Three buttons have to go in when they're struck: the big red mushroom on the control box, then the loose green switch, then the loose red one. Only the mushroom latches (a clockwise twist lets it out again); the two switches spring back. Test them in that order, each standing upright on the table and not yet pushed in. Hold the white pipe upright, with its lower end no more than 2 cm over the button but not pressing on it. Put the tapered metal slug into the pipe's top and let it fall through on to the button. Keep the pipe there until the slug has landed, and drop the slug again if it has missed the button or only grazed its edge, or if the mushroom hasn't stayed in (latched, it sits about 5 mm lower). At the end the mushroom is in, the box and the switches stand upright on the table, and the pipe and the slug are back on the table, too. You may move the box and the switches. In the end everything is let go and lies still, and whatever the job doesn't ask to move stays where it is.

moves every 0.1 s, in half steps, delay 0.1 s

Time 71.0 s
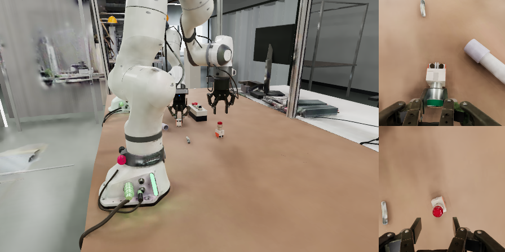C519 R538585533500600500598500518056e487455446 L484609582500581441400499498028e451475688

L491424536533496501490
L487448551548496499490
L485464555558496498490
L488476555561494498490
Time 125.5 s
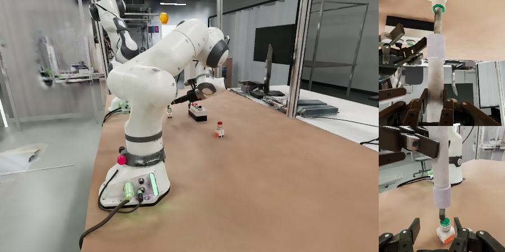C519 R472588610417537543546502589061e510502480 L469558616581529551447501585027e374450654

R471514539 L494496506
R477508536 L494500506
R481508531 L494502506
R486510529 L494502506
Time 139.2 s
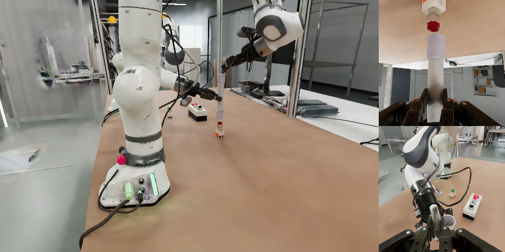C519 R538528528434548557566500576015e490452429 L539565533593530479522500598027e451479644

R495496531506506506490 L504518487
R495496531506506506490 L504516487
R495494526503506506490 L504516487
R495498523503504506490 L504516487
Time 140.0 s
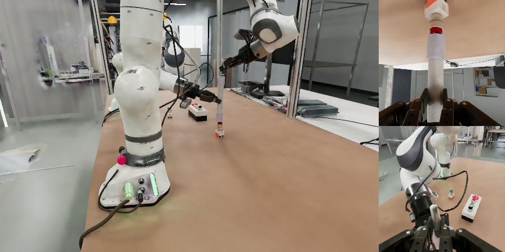C519 R537530532434548558566500575015e491452430 L539567532593530479522500598027e452480643

R499494513504504504490 L504496499
R499492510504504504490 L500496500
R499492510504504504490 L499496501
R499492510504504504490 L499496501
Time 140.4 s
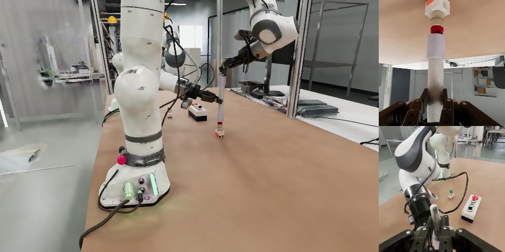C519 R537530533434547558566500575015e491452430 L540567532593530479522501598027e453481643

R497496506
hold
hold
hold
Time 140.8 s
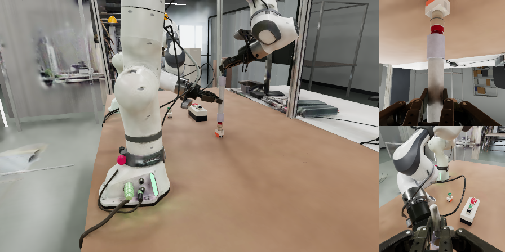C519 R537529534434545560567500574015e492453430 L540567532593530479522501598027e453481643

R499502496
R499502496
R500500497
R500500497
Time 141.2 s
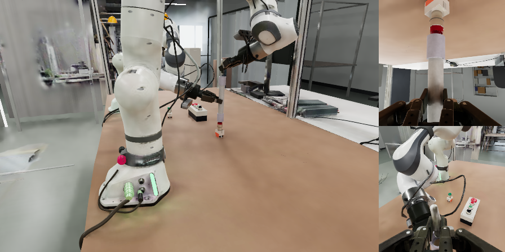C519 R537529534434545560567500574015e492453430 L540567532593530479522500598027e453481643

hold
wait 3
R500506497
R499512496
R499512496
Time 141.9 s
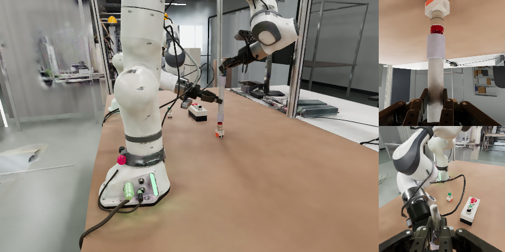C519 R537530534434545560567500574015e492453430 L540567531593530479522500598027e453481643

R499514496
R500516497
R500520497
R501516499
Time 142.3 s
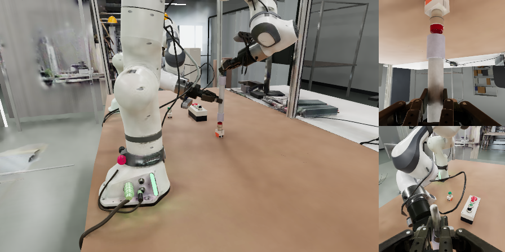C519 R537532533434545560568501573015e492453430 L540567532593530479522500598027e453481643

R501514499 L496502501
R503514500 L496502501
R501512501504496499528 L496502501
R501510501504496499528 L497504503
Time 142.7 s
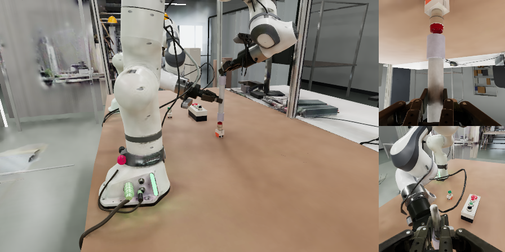C519 R537533533435546560568502573015e492453430 L540566532593530479522500598027e453481643

R501508501504496499528 L497504503
R501508501504496499517 L497504503
R501506501504496499500
R501506501504496499500
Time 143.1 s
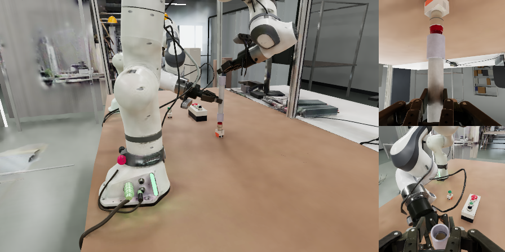C519 R537533533434545560568502573043e492453430 L540567532593530479522500598027e453481643

R501506501
R501506501
hold
hold
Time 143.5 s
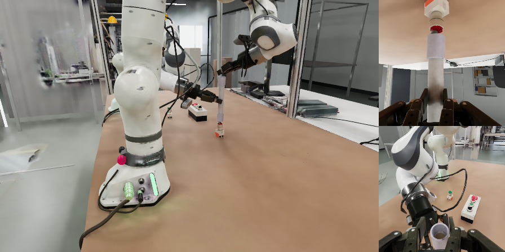C519 R537534533434545560567501574043e493453430 L540567532593530479522500598027e453481643

hold
R503496500
R503496500
R503496500
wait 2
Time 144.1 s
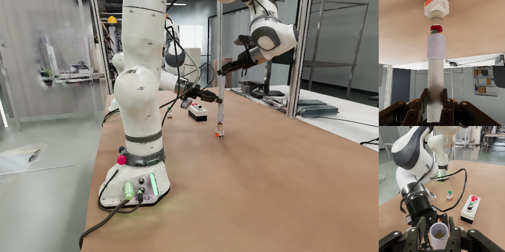C519 R537534533434545560567500574043e493453430 L540567532593530479522500598027e453481643

hold
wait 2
R519496480499500499508
R542490460499500499508
R557508444500500500518
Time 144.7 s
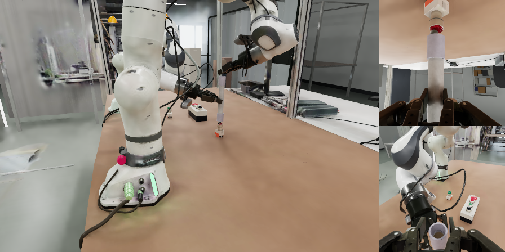C519 R539533532435545561568499573050e494453429 L540567532593530479522500598027e453481643

R565526432499498501511
R558540440500496503510
R539564460503496506500 L500494500
R519580480504496504500 L500488500
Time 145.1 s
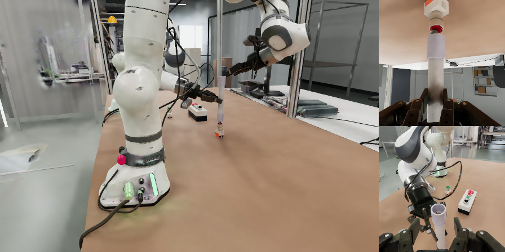C519 R547537524435545561569500573061e498455428 L540567532593530479522500598027e453481643

R507594490504494504500 L500482500
R503574494 L500484500
R499578496 L499484499
R497582497501498499500 L497486497
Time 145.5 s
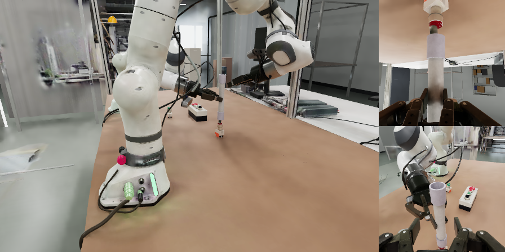C519 R549549523433541562568501573061e506459428 L541564532594529480521500598027e452480643

R497592497 L497484497
R494574497 L497490497
R491582494500496500500 L497488497
R491588492 L497488497
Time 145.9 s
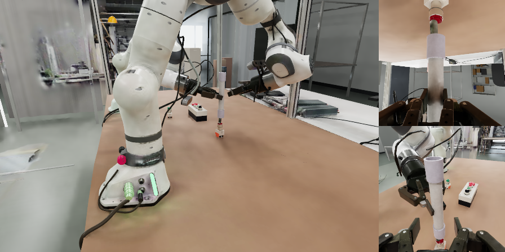C519 R549559524433540562568500573061e512463429 L540562532594529480521501598027e451479644

R493598493500498500500 L497484497
R493578493 L499488496
R491582494 L499486496
R491586494501496499500 L499486496
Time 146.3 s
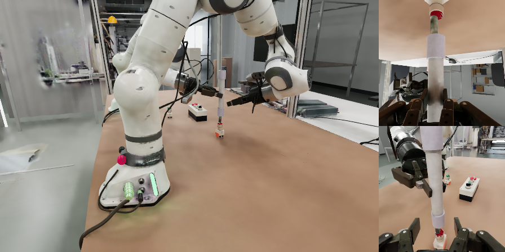C519 R548571524432538563568501573061e518468429 L540560532594529480520502598027e450477644

R493594496 L497486494506502503490
R479588510501496499500 L497482494506502503490
R469576523 L497480494506502503490
R465558527 L499480496
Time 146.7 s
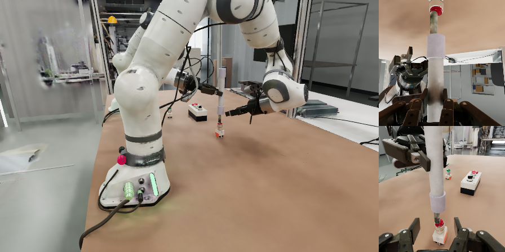C519 R546584525432537563568501573061e523473431 L540557532594529481520501598027e449476645

R465534533 L501486496504504501490
R467516532 L501494496504504501490
R472502529 L500500497504504501490
R475498526 L499502496504504501490
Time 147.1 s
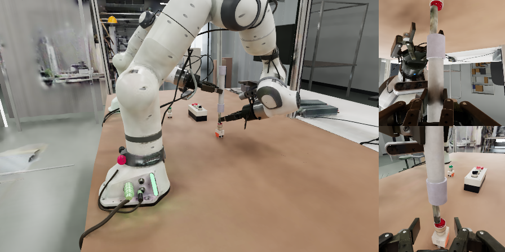C519 R541589529430538561566501575061e525476434 L540555532594529481520501598027e449475645

R478498520 L500502494504504501490
R479498516 L500500494
R479500513 L501500496
R476500513 L501500496
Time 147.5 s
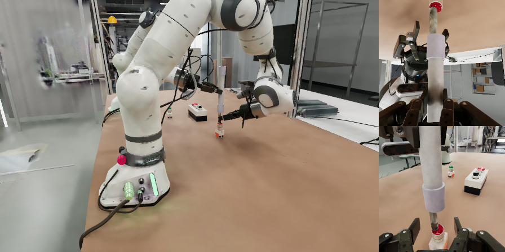C519 R540588532430538561566501575061e525476435 L540556532593530480521500598027e449475645

R475500515 L503500497
R478500512 L503500497
R482498507 L501500496
R486498503 L501500496
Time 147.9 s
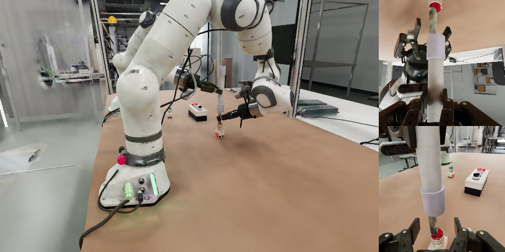C519 R538589534430538561566501575061e524476435 L540556532593530480521499598027e449475646

R487498502
R487498502
R487498502
R489496500
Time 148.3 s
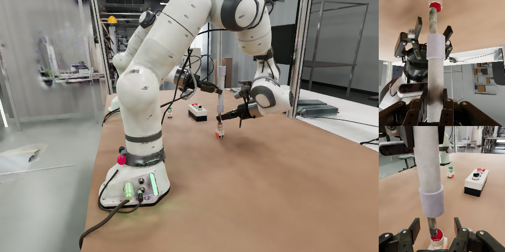C519 R537589534431538561567501575061e524476435 L540555532593530480522499598027e449475646

R493494496
R497492494
R500492494
R501492496
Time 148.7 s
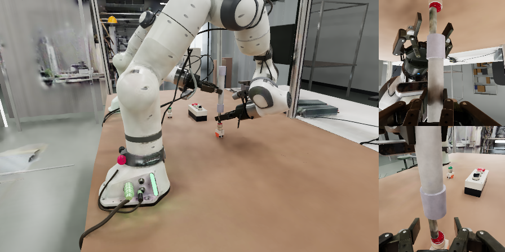C519 R536589534431538562567500574061e524475435 L540555532593530480522499598027e449475646

R501494496
R501498496
hold
hold
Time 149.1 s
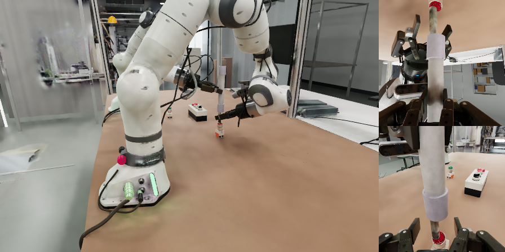C519 R536588533432539562567500574061e523474435 L540555532593530480521500598027e449475645

hold
hold
R500500503
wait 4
R501502501501500501460
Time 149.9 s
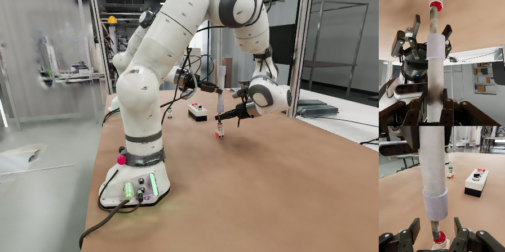C519 R536588533432538562567500574061e523474435 L540555532593530480522500598027e449475645

R500502503501500501460
R500502503501500501460
R500502503501500501460
R500502503501500501473
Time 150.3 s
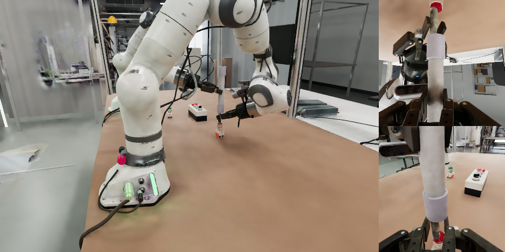C519 R536588533432538562567500574020e523474435 L540556532593530480521500598027e449476645

R501502501501500501481
R501502501501500501486
R501502501501500501486
R503500503500500500486
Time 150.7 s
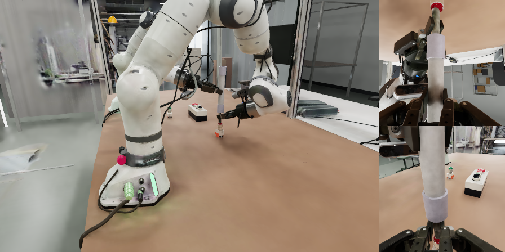C519 R536588533432538563567500574015e523474435 L540556532593530480521500598027e449476645

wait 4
R503488503 L501470501
R501474501 L501440501
R515460487 L499412501
R529446473 L494394506
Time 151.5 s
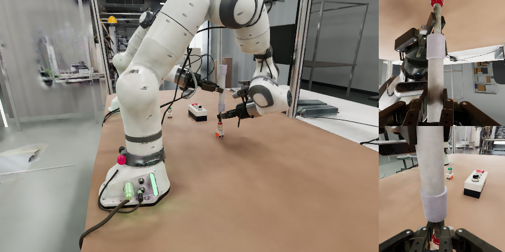C519 R537587534432537563567499574015e523474434 L541552530593529479522499598027e448475646

R528448466 L492404511
R543458450490500496490 L475430523502498513490
R554468438484498490490 L458458529505498521490
R551478435480496489490 L454476531505498521490
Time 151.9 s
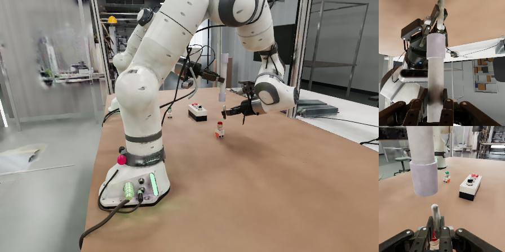C519 R544582531433537565569497573015e523473432 L540540529592532479522500598027e445471648

R550486443471496481490 L433488538508500530490
R544492451466496475490 L413500547509500539490
R543498458458496468490 L396506553512500548490
R545500462457498464490 L391502559514498549490
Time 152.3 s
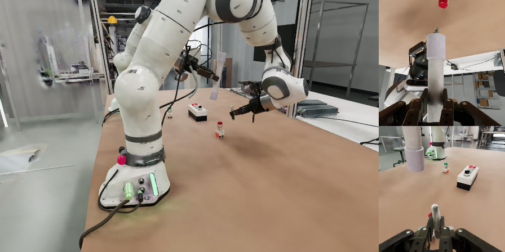C519 R553582525437549560568497573015e520471431 L531540531584550480522501597027e441466651

R543502464454498461490 L389506560515498548490e424438535
R543502464455500460490 L391512559514498546490e428444531
R543504464455500460490 L396526556514498546490
R542508462457500461490 L402536555514498546490
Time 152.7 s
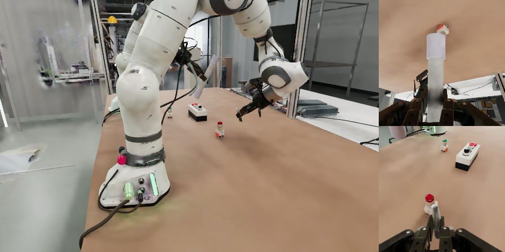C519 R560584522448569549567498574015e516467434 L517542535568572484522501597027e436461655

R536512460457500461490 L410552553514498549490
R533514460457502461490 L417564551515498551490
R529516461460502461490 L424576547516496549490
R525514463460502461490 L426588537515498551490
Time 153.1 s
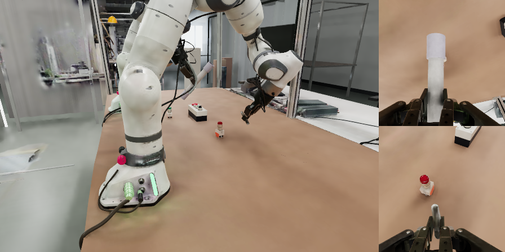C519 R567589520461585536566499575015e512465438 L506549541549586489522500597027e436460658

R515506464468502469490 L440574522511498541490
R512504467470504471490 L447580515506498542490
R514504466471504469490 L449584512506498545490
R515502464473504471490 L455576509506498542490
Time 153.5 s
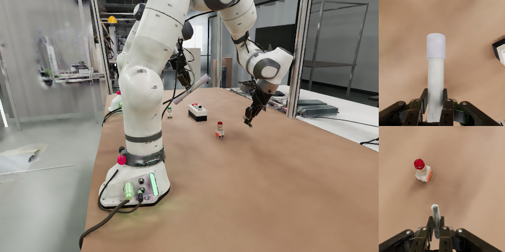C519 R569593519473593524566500575015e510465441 L500560544533594494522499598027e441464658

R512504467471504469490 L458582506508498544490
R512504467471502469490 L458586504509498545490
R511502469473502471490 L460580501509498542490
R511502472474502469490 L458584498508500544490
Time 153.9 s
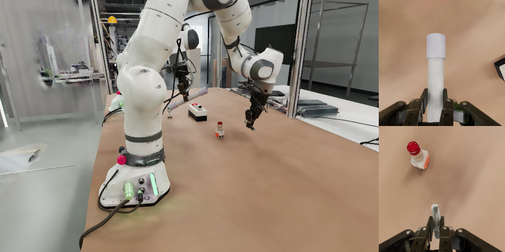C519 R571597517484598513566501575015e508465444 L496573546516599498522499598027e449472658

R515502473473504468490 L456586499508500547490
R515502473475504468490 L458578501508498544490
R515504476475504468490 L458578501508498544490e545568474
R517506477475502468490 L456580499508498544490
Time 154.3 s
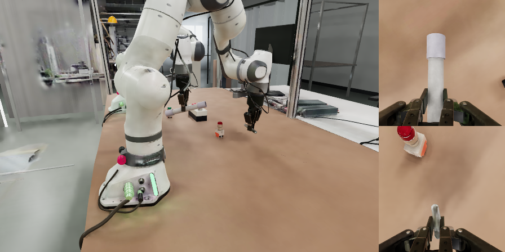C519 R573600515496600501566502575015e506465448 L492586547498600502522499597027e457481655

R518506478477502469490 L458572498508498541490
R518512484480502472490 L460568498508498538490
R518516487483502475490 L462560496505498535490
R518518487485502478490 L466552495503498531490
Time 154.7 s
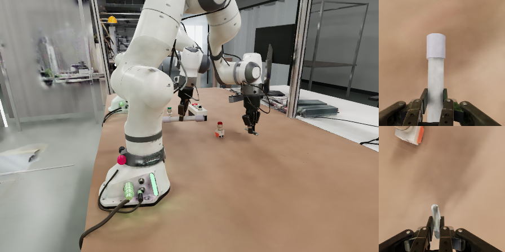C519 R574604514507599491566502575015e504466452 L489599548482598506522498597027e462491652

R520516488488502480490 L469540495502498527490
R520506491491502483490 L473522496502498521490
R518504493494502486490 L476514496502498516490
R520502494497502489490 L479506496503500511490
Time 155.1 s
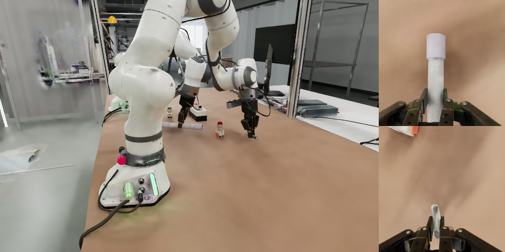C519 R574609513511598486567503574015e505468455 L487607548474596506522500598027e465498650

R520504497498502490490 L480504498502500510490
R520504497498502490490 L480504498503500508490
R520504497497502489490 L482504499503500508490
R518504498497502489490 L483506497500498508490
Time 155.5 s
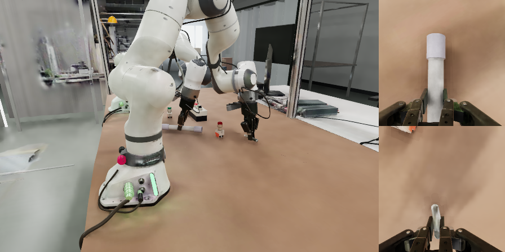C519 R574611512511598486567503574015e505469456 L487609548474596507522499597027e465500649

R520504500497502489490 L483508497500498508490
R518498501498500490490 L484504499500498508490
R521492501498500490490 L484500496499500507490
R521490501498500490490 L486494495499500507490
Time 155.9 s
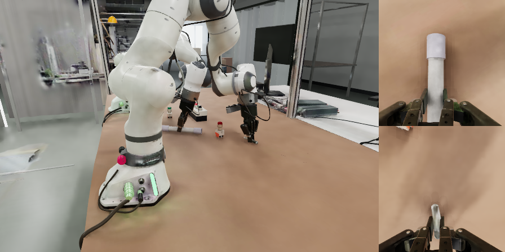C519 R574613512511598486567503574015e506470456 L487611548473596507522499598027e465501648

R521490501498500490490 L486494495500500506490
R520490500498500490490 L486494495500498506490
R520490500498500490490 L486494495500498506490
R517490500497502492490 L486494497500498506490
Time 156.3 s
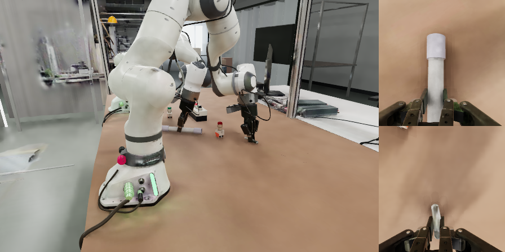C519 R575613512513598486567502575015e506470457 L486611548473596507522499597027e465501648

R510490501498502493490 L487494499
R504492501 L492496500
R500494500 L493496502
R499496499 L496496501
